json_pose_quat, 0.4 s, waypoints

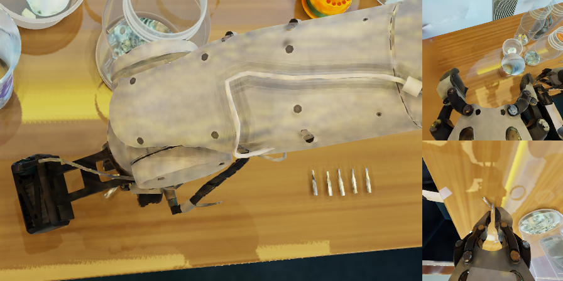R 290 83 21, 0 1 -100, 97 24 0, 8. L 358 335 218, 79 -24 -57, -27 -96 2, 120. Camera 138 193 847, 21 -23 -95, -5 -97 22
{"right": {"position": [0.290, 0.083, 0.021], "rotation": [0.001, -0.615, -0.788, -0.004], "gripper": 0.008}, "left": {"position": [0.358, 0.335, 0.218], "rotation": [0.074, 0.877, -0.117, 0.460], "gripper": 0.120}}

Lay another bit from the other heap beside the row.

{"right": {"position": [0.290, 0.083, 0.011], "rotation": [0.000, -0.614, -0.789, -0.003], "gripper": 0.007}}
